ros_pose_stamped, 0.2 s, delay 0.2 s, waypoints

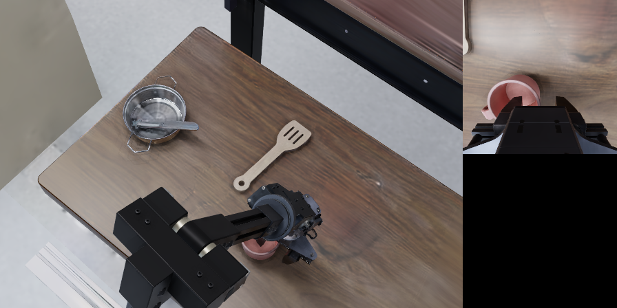R 280 -6 48, 1 10 -100, 9 -99 -9, 37. Camera 14 -150 922, 34 29 -89, 66 -75 0
pose: {position: {x: 0.2802, y: -0.0057, z: 0.0480}, orientation: {x: -0.998, y: -0.046, z: -0.008, w: 0.047}}
gripper: {position: 0.0369}

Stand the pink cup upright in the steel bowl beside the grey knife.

pose: {position: {x: 0.2785, y: -0.0032, z: 0.0439}, orientation: {x: -0.998, y: -0.051, z: -0.001, w: 0.048}}
gripper: {position: 0.0000}
